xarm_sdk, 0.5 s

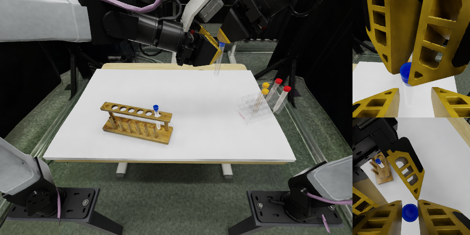R 265 -114 320, 31 58 -75, 89 -46 1, 15. L 260 -97 289, 16 -93 -34, -99 -15 -6, 31. Camera -104 -18 466, 66 2 -75, 2 -100 -1
right.set_servo_cartesian([265.1, -113.8, 319.6, 179.2, -41.2, 62.8])
right.set_gripper_position(134)
left.set_servo_cartesian([260.3, -97.0, 288.9, -170.2, -69.7, -90.5])
left.set_gripper_position(276)

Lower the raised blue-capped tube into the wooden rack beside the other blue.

right.set_servo_cartesian([265.0, -113.8, 319.5, 179.3, -41.2, 62.8])
right.set_gripper_position(94)
left.set_servo_cartesian([267.3, -106.9, 288.4, -161.6, -70.4, -98.0])
left.set_gripper_position(194)
